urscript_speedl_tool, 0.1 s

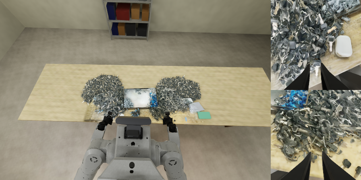R 325 1252 272, -7 76 64, 99 -1 13, 21. L -270 1255 277, 25 78 58, 92 1 -40, 20. Camera 1327, 0 90 44, 100 0 0

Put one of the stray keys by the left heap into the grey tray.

speedl(in_tool([-0.023, 0.014, 0.001, -0.01, -0.02, -0.05]), a=5) # right
rq_move(197) # right
speedl(in_tool([-0.030, 0.013, -0.003, -0.09, -0.10, 0.01]), a=5) # left
rq_move(200) # left
